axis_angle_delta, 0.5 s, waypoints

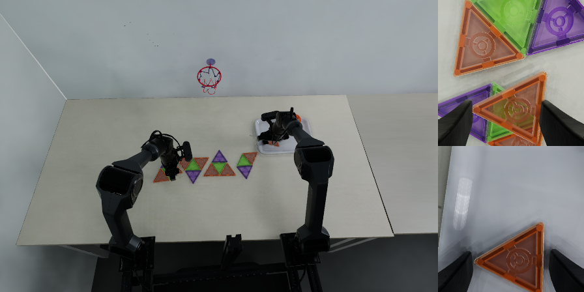R 468 -251 19, 16 4 -99, 24 -97 0, 69. L 331 187 36, 7 -2 -100, -97 -21 -6, 59. Camera -126 21 1024, 49 -3 -87, -2 -100 2

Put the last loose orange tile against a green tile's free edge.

right position: 0.1 0.2 0.0; rotation: 0.04 -0.86 0.52 0.3; gripper: 6.8
left position: -1.3 -1.8 -1.9; rotation: -0.01 -0.51 -0.86 5.1; gripper: 5.2
